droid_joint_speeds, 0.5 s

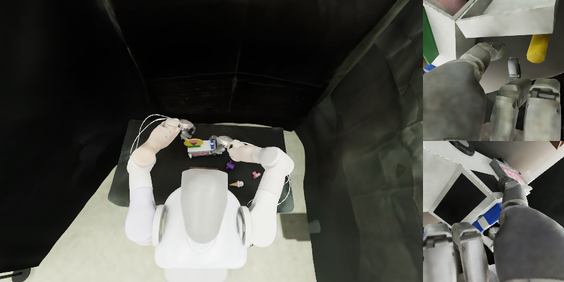R joints 102 -24 -59 81 -39 -30 12, 499 -47 79, -5 58 -81, -100 -10 -1, 73, tips -57 -57 202, -56 -147 200, -22 -78 98, -3 -80 91, 16 -86 80. L joints 89 -19 -29 42 -77 8 21, 589 100 80, -15 -22 -96, 94 -33 -8, 13, tips -40 85 192, -39 106 192, -25 78 97, -3 80 94, 15 86 83. Camera -11 -22 1219, 44 -1 -90, 1 -100 2

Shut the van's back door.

[0.00, 0.00, 0.00, 0.00, 0.00, 0.00, 0.00, 0.43, 0.000, 0.000, 0.000, 0.000, 0.000, 0.000, 0.000, 0.000, 0.000, 0.000, 0.000, 0.000, 0.000, 0.000, 0.000, 0.09, -0.39, -0.06, 0.44, -0.06, -0.11, -0.06, 0.88, 0.000, 0.000, 0.000, 0.000, 0.000, 0.000, 0.000, 0.000, 0.000, 0.000, 0.000, 0.000, 0.000, 0.000, 0.000]
